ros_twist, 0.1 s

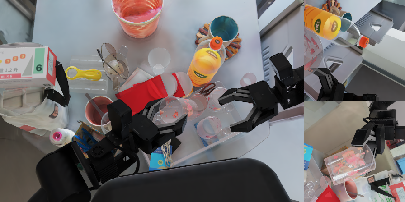R 255 -186 227, -19 93 -30, 90 5 -43, 78. L 278 -51 259, 49 -82 -29, -71 -57 42, 68. Camera 159 20 898, 23 -3 -97, -14 -99 0

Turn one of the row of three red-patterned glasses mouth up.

right_twist: {linear: {x: -0.006, y: -0.029, z: -0.032}, angular: {x: -0.33, y: -0.28, z: 0.18}}
right_gripper: {position: 0.079}
left_twist: {linear: {x: 0.013, y: -0.013, z: -0.058}, angular: {x: 0.46, y: 0.04, z: -0.10}}
left_gripper: {position: 0.054}
